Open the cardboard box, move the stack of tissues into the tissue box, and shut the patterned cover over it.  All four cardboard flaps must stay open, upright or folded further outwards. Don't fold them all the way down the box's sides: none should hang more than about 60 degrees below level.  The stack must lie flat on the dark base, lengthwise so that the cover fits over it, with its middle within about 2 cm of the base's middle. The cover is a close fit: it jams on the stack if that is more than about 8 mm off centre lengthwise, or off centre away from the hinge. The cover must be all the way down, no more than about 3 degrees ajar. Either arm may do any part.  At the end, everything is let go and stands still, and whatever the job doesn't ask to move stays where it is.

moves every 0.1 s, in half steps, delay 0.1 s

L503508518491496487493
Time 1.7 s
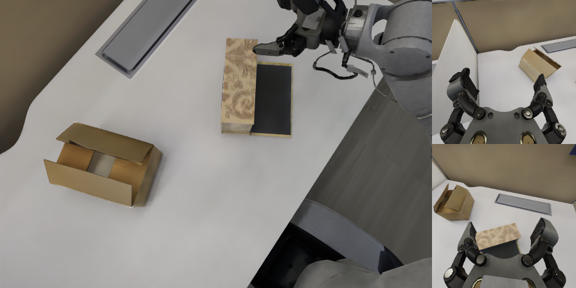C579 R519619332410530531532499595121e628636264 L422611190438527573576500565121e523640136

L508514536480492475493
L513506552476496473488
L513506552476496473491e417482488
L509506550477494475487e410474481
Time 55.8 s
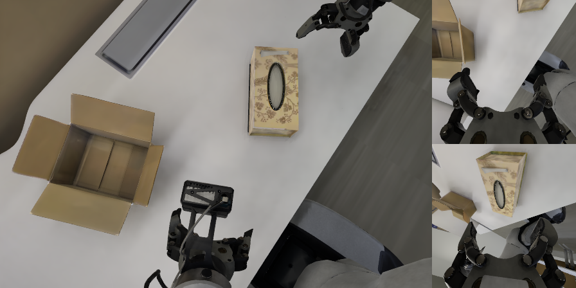C579 R558647333461589477592539493120e606530302 L500630238506589546599500486120e478520154

done
